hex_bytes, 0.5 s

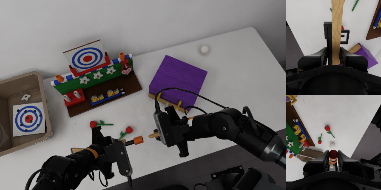R 52 572 109, -60 80 4, 29 26 -92, 19. L -87 596 76, 34 87 35, -30 -25 92, 23. Camera 767, 0 92 39, 100 0 0

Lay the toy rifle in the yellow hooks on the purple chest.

77D7F78837E17C77F5FFF800800800800800800FFF
